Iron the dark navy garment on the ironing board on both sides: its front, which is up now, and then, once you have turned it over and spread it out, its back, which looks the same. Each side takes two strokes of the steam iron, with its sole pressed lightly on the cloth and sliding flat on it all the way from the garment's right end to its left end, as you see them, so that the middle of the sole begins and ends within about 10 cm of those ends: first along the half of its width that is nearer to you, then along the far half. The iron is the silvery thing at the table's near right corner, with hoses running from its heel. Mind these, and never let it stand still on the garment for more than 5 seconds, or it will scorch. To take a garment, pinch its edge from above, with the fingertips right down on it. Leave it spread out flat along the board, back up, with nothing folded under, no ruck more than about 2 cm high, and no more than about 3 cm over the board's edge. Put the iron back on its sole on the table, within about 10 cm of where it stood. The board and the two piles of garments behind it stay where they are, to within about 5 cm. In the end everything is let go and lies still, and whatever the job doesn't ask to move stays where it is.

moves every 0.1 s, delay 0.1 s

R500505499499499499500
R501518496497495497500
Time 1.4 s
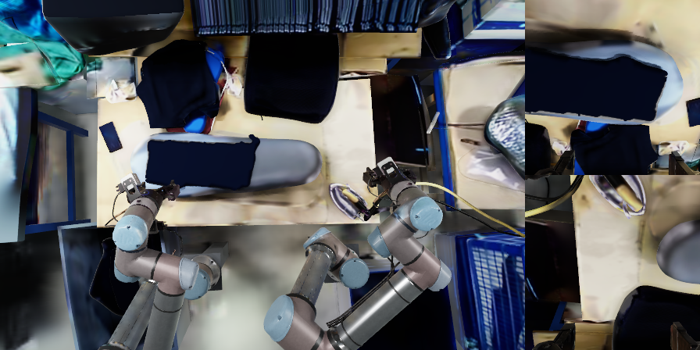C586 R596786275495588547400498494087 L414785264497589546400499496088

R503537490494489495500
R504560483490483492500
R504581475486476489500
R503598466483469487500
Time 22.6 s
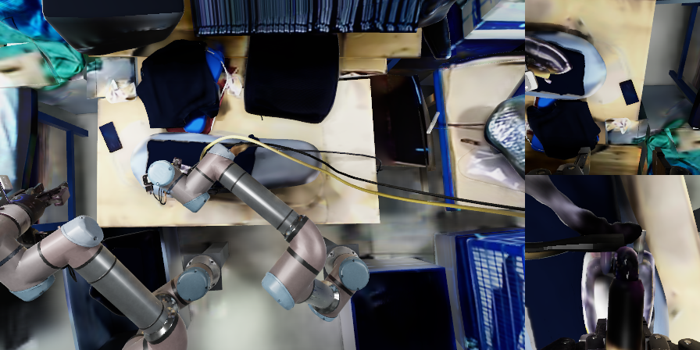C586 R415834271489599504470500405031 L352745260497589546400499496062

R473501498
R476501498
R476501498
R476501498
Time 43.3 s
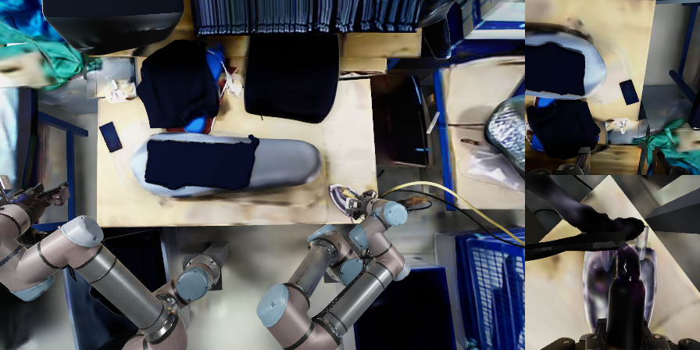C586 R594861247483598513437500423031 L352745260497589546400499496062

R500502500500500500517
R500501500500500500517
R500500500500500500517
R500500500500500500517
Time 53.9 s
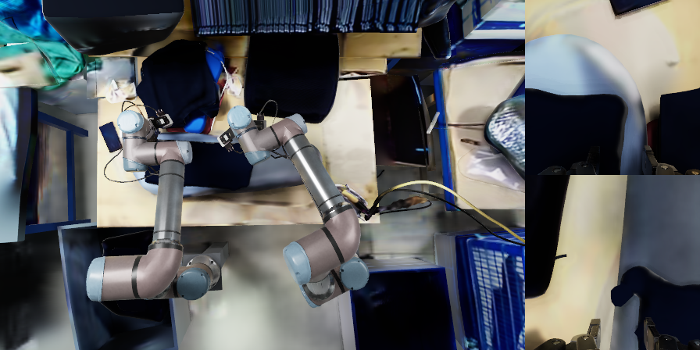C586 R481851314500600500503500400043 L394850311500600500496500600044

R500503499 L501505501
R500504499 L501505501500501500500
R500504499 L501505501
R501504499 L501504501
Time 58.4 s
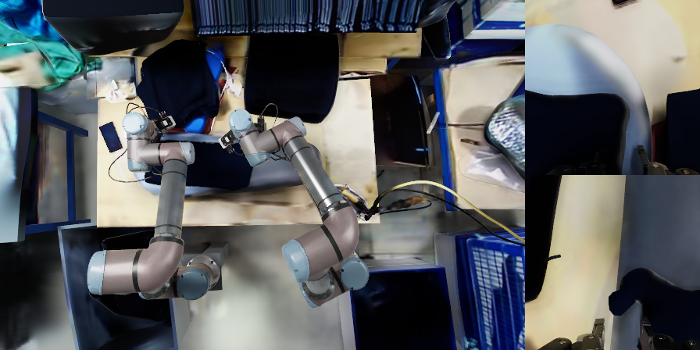C586 R481858314500600500502500400029 L394859312500600500497500600024

R500500500500500500479 L500496500500500500484
R500500500500500500491 L500497499500500500492
R500500500500500500491 L500497500500500500492
R500500500500500500491 L500497500500500500492
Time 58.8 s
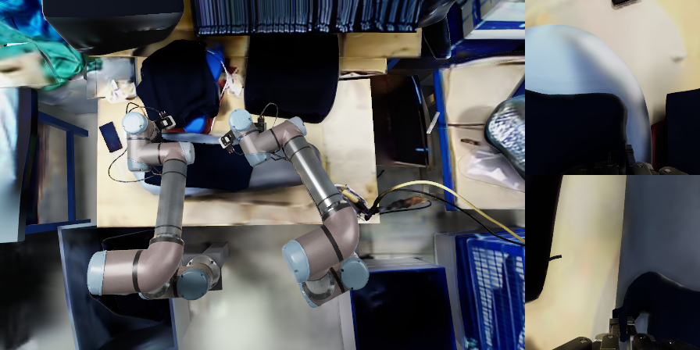C586 R481858314500600500502500400009 L394858312500600500497500600009

L500497500
L500497500
L500498500
hold
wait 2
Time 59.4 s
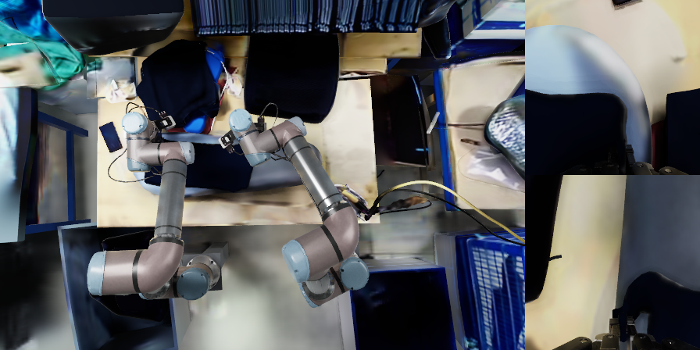C586 R481858314500600500502500400009 L394858312500600500497500600009

hold
R500489500 L500487500
R500477500 L500475500
R501456503503500500491 L502454503503500500491
R503438507505500501491 L503438506505500500491
R506426512512500501491 L506427512511500500491
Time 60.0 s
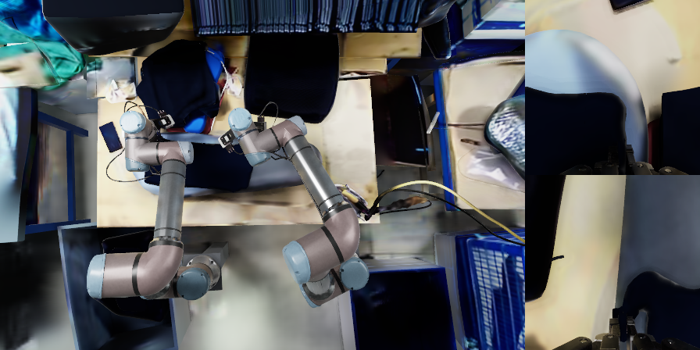C586 R481853314500600501502501400009 L394852312500600500497500600009

R509420517517500501491 L509421517516500501491
R512417521521500501491 L511418521521500501491
R513416524524500501491 L512417523524500501491
R513415524525500501491 L512416524525500501491
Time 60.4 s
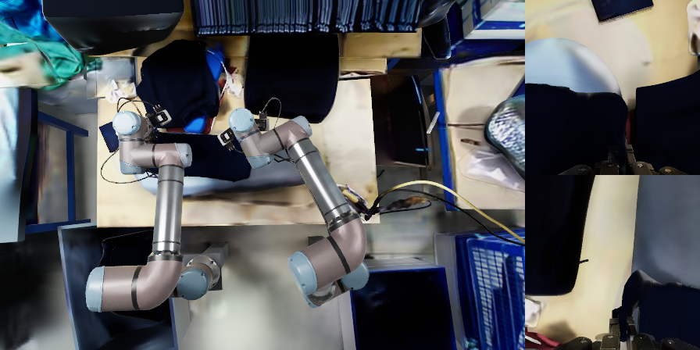C586 R483835318499599513502513401009 L396834316500599512497488599009

R512415523526501500491 L512416524526501501491
R510421518523501500491 L510421520523501501491
R508426514521501500491 L508426516521500500491
R506437509515500500491 L505437510515500500491
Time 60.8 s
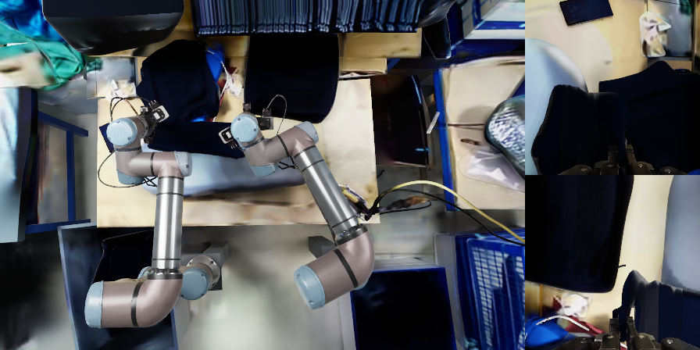C586 R486815323499594533502533406009 L399814321499595532498468595009

R504445506510500500491 L503446506510500500491
R502454503506500500491 L501456503505500500491
R501461501 L501463501
R501478498 L500480498
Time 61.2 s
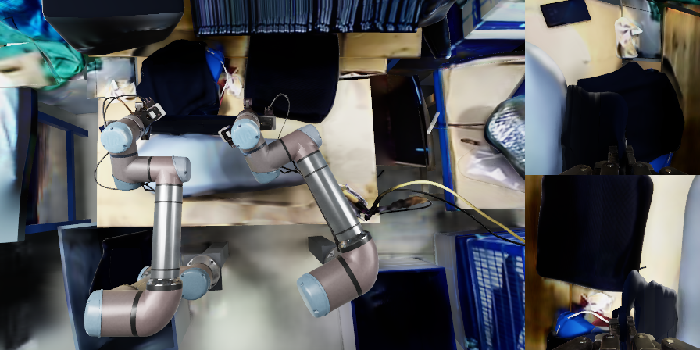C586 R487802325499591542501542409009 L400801323499591542498458591009

R500493496 L500495497
R500507495 L500508495
R500515494 L500516494
R500516495 L500517495
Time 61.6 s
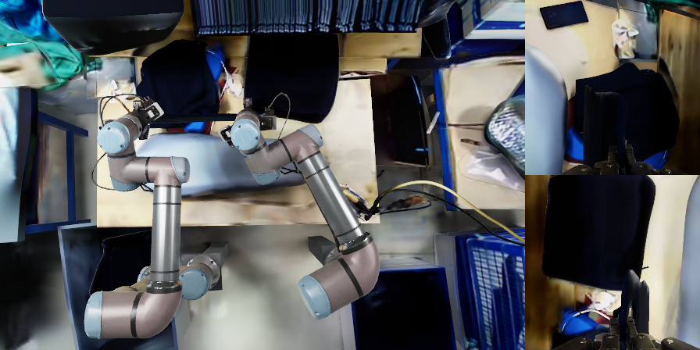C586 R487798324499590543501543410009 L400797323499591542498458591009

R501516491 L500517491
R501515488 L500517488
R501515485 L501517485
R501515483 L501518483
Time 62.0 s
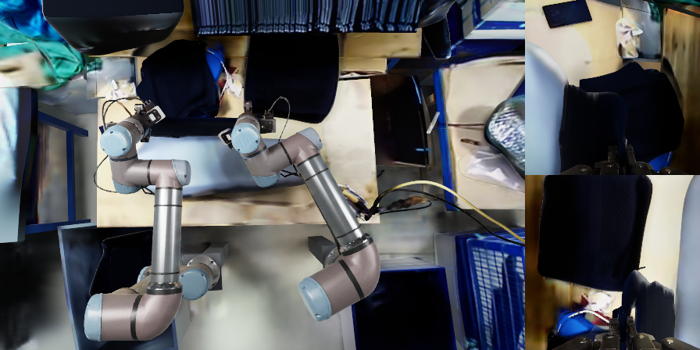C586 R487802323499590543501543410009 L400801321499591542498458591009

R501516482 L501518482
R501516481 L500518481
R500516481 L500518481
R500515482 L500516483
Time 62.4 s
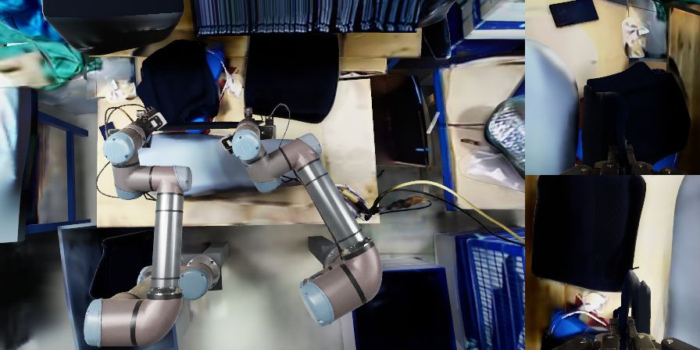C586 R487805319499590543501543410009 L400804317499591542498458591009

R500514482 L500516483
R501514482 L500516482
R501515481 L501517481
R501515481 L501517481
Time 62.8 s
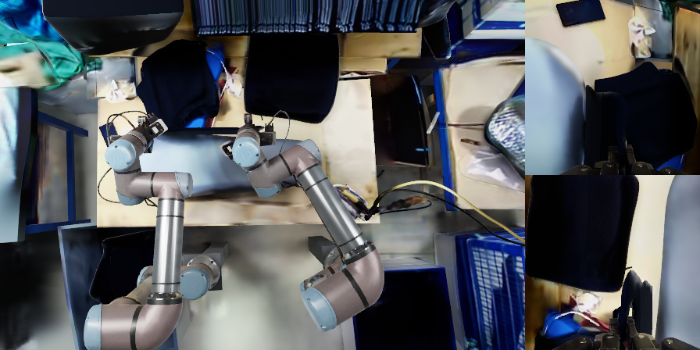C586 R487809314499590543501543410009 L400808312499591542498458591009

R501516481 L501517481
R501516481 L501517481
R501516480 L500518480
R501515482 L500517482
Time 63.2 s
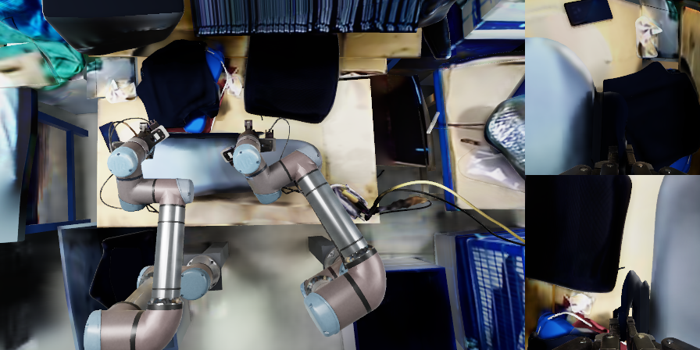C586 R487813310499590543501543410009 L400812308499591542498458591009

R500515481 L500517481
R500515481 L500516481
R501515481 L501516481
R501515480 L501517480
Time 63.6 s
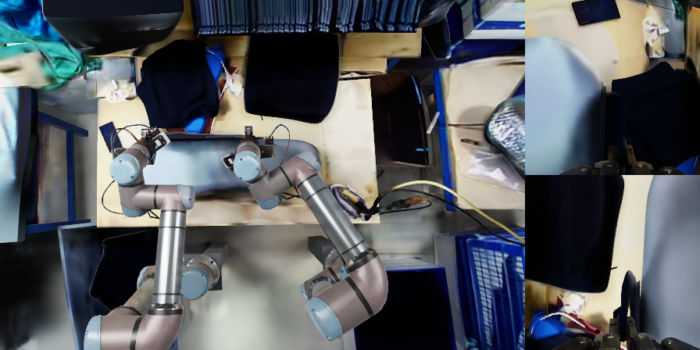C586 R487816305499590543501543410009 L400815303499591542498458591009

R501515480 L501517480
R501515480 L501517480
R501515480 L500517480
R501514481 L500516481
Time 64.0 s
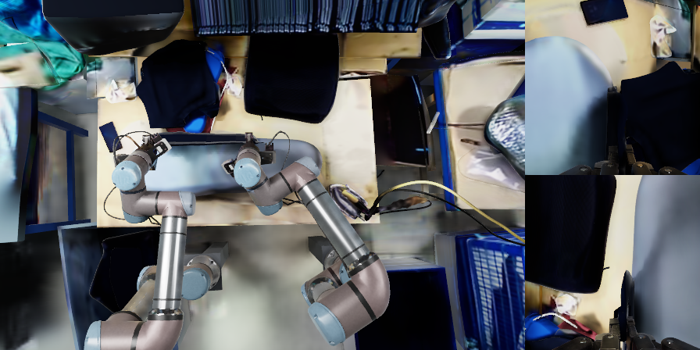C586 R487820301499590543501543410009 L400819299499591542498458591009

R501514481 L500516481
R501514481 L500516481
R501514480 L501516480
R501515480 L501516480
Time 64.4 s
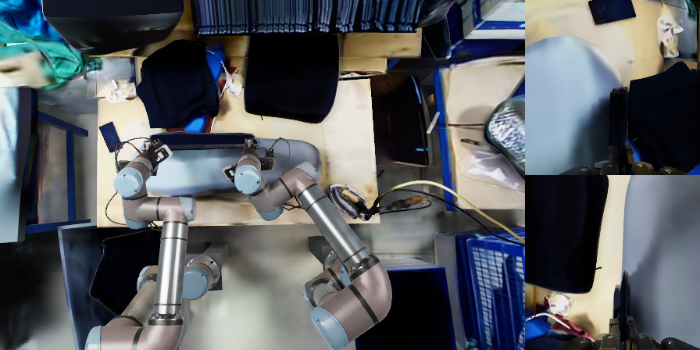C586 R487823296499590543501543410009 L400822294499591542498458591009

R501515479 L501516479
R501515479 L500517479
R500515479 L500517479
R500514480 L500516480
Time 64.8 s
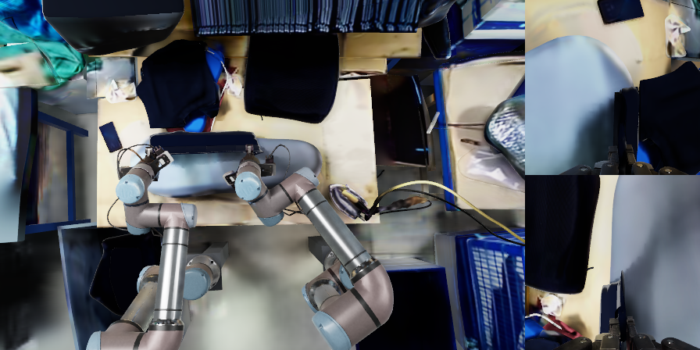C586 R487827291499590543501543410009 L401826289499591542498458591009

R501514480 L500516480
R501513480 L501515480
R501513480 L501515480
R501513479 L501515479
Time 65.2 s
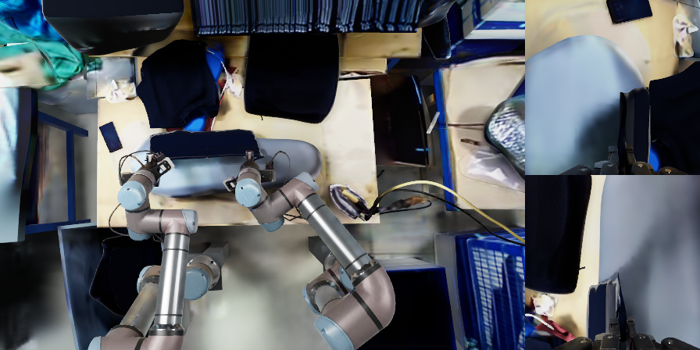C586 R487830286499590543501543410009 L401829285499591542498458591009

R501513479 L501515479
R501514479 L500515478
R501514479 L500515478
R501513479 L500515479
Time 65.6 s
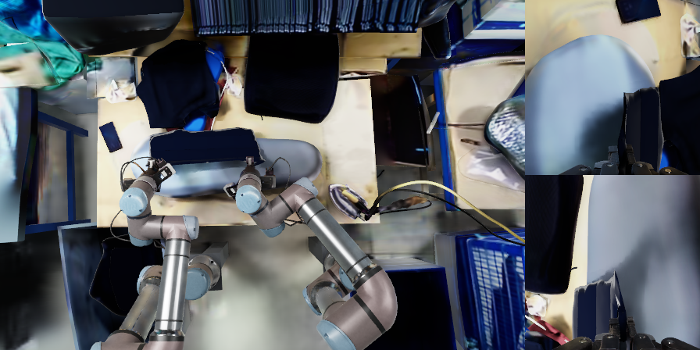C586 R488833281499590543501543410009 L401832280499591542498458591009

R501513479 L500515479
R501513479 L501515479
R501512478 L501514478
R501512478 L501514478
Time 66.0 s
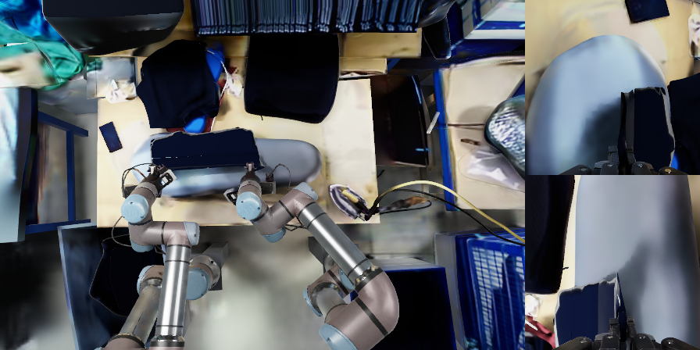C586 R488836277499590543501543410009 L401835275499591542498458591009

R501512478 L501514478
R501512478 L501514478
R501513478 L500514478
R501512480 L500513479
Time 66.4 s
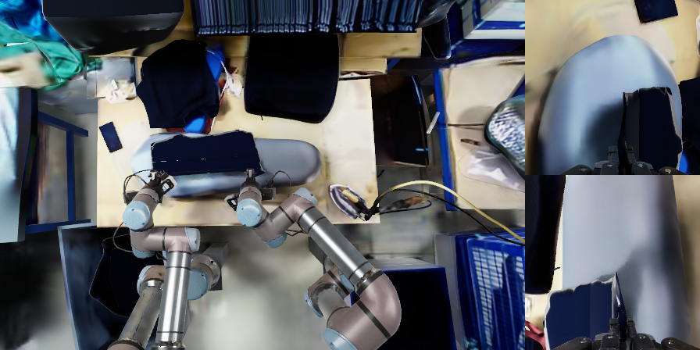C586 R488839271499590543501543410009 L401838270499591542498458591009

R501511480 L500512479
R501510479 L500512479
R501509478 L501512478
R501508482 L501510481
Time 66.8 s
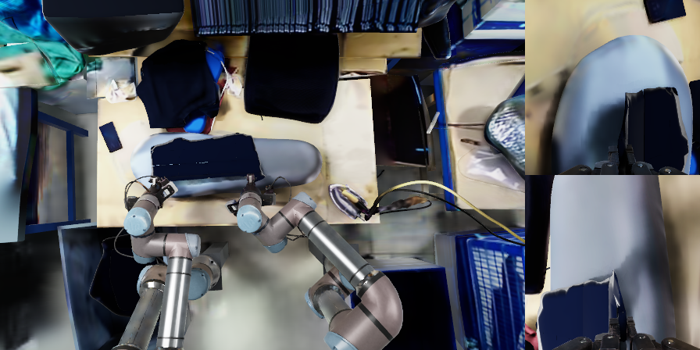C586 R488841267499590543501543410009 L401840265499591542498458590009

R501505487500500500514 L500508486500500500514
R501503492500500500513 L500506491500500500513
R500502495500500500513 L500504495500500500513
R500501498500500500513 L500503497500500500513
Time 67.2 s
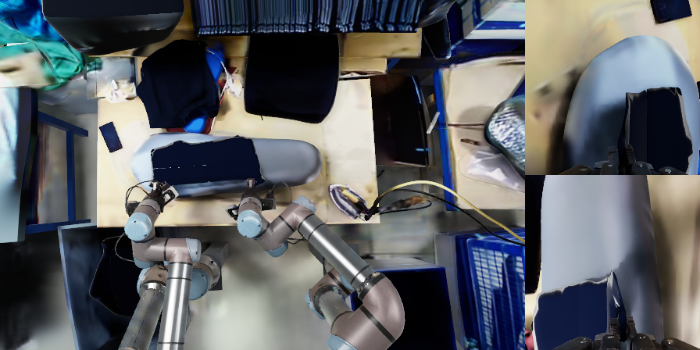C586 R488843263499590543501543410010 L401842261499590543498457590012

R500501499500500500511 L500502498500500500506
L500502499
hold
hold
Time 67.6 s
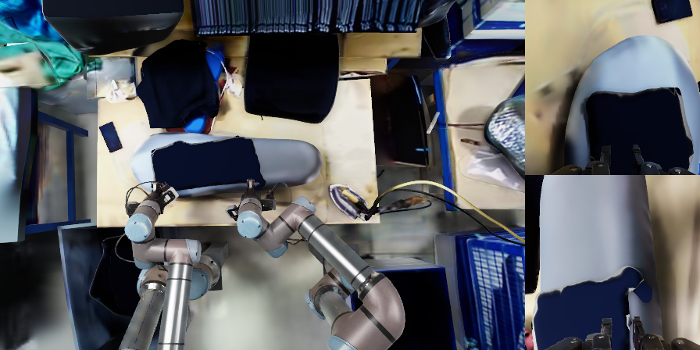C586 R488843262499590543501543410022 L401843261499590543498457590022

hold
hold
hold
hold
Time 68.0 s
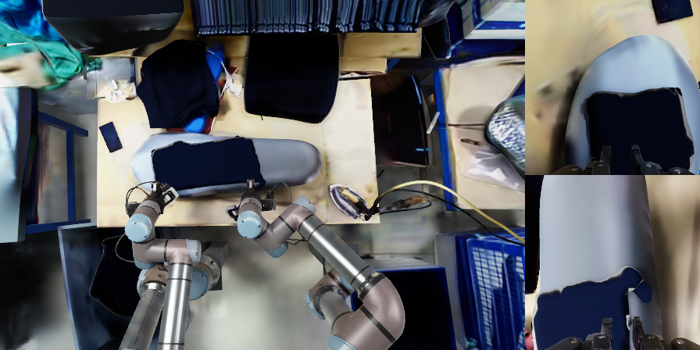C586 R488843262499590543501543410022 L401843261499590543498457590022

R500500499500500500522 L500500499499500500522
R500500498500500500522 L500500498500500500522
R501482493500500500540 L500482493500500500540
R501465488500500500540 L500464488500500500540
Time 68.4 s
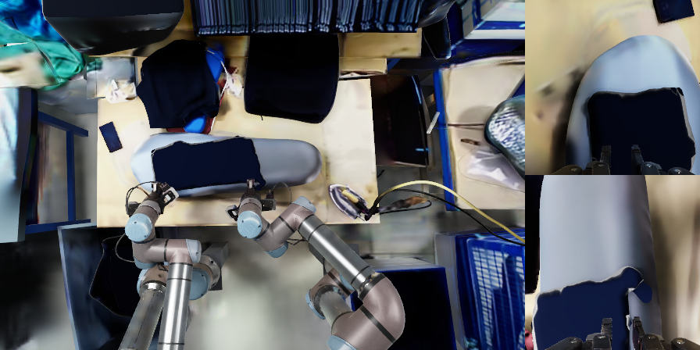C586 R488843262499590543501543410022 L401843260499591542498458591022

R521453484495500500540 L481451486495500500536
R540446481490500500526 L461445484490500500526
R558445481485500500519 L441444485486500500514
R570445482482500500508 L429444487483500499508
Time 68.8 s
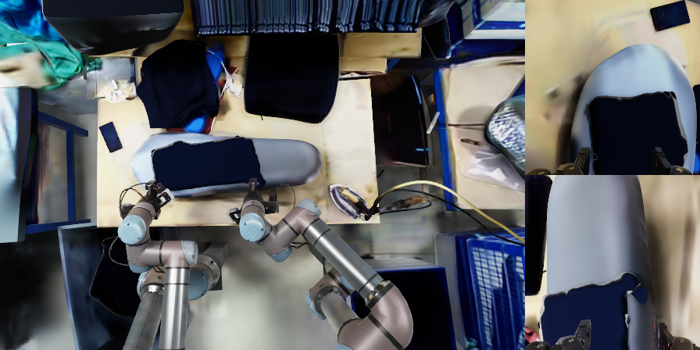C586 R492834259499592540501540408063 L398834258499592539498461592065

R557459487485500500505 L442458491486500499500
R560459487485500500500 L439458492485500499500
R562458488484500500500 L436457492484500499500
R569454487482500500500 L429453492483500499500
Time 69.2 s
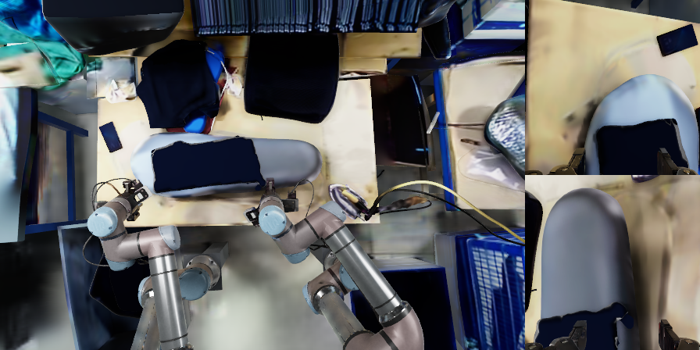C586 R506823256499596529501529404069 L384823255500596528498472596070

R575450486481500500500 L423449491481500499500
R559460489485500500500 L439460493486500500500
R560459488485500500500 L437459493485500500500
R562458488484500500500 L435458492484500500500
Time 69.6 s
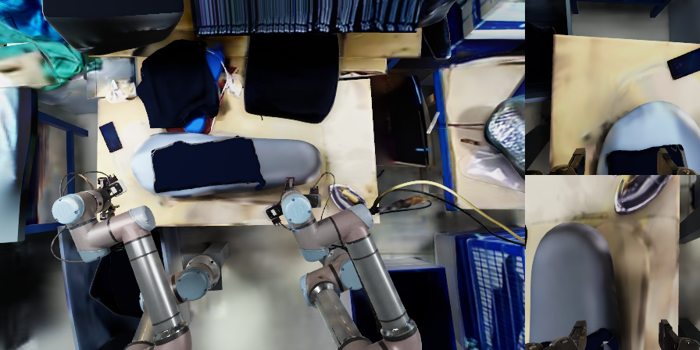C586 R524812253500599513502513401069 L366811254500599512498488599070

R549467491487500500500 L449467494488500500500
R535476493491500501500 L463476495491500500500
R520485495495500501500 L478486497495500500500
R510492497 L489492498
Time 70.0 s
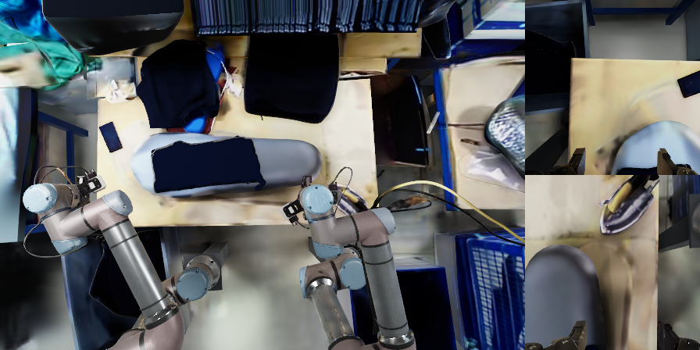C586 R535804251500600503502503400069 L354804253500600502498498600070

R505496498 L494496499
R502498499 L497497499
L498498499
hold
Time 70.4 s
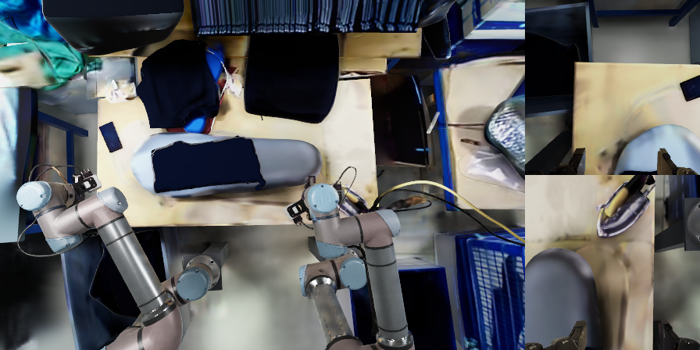C586 R538802250499600501502501400069 L352802252500600500498500600070

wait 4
R503503502500501500500
R516512507500505500500
R534525512499512500500
R556540516499519500500
